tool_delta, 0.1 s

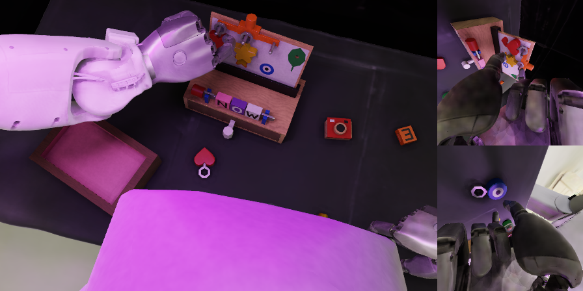R 304 753 13, -36 92 -15, 33 -3 -94, 23, tips -47 -79 198, -44 -109 196, -26 -77 97, -6 -78 92, 12 -86 82. L -16 597 358, 28 68 68, 81 -54 22, 47, tips -51 69 197, -49 127 197, -27 81 94, -5 83 90, 13 89 80. Camera 794, 0 96 28, 100 0 0

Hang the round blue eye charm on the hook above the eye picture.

R501514499499503490501t500500500i500501500 L500500500500500500502t500500500i500499500m500500500
